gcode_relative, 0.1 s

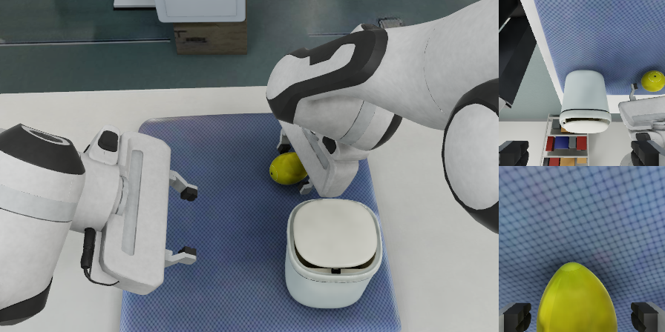R 588 -77 91, -16 39 -91, -94 -35 2, 77. L 390 83 262, 1 -82 -57, 100 2 -1, 76. Camera 59 10 874, 56 -1 -83, -2 -100 0

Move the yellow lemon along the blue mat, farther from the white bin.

T1 G91 G1 X-0.2 Y-0.1 Z0.3 A0.0 B0.0 C0.0 S71.7
T2 G91 G1 X0.0 Y0.0 Z0.0 A0.0 B0.0 C0.0 S78.0
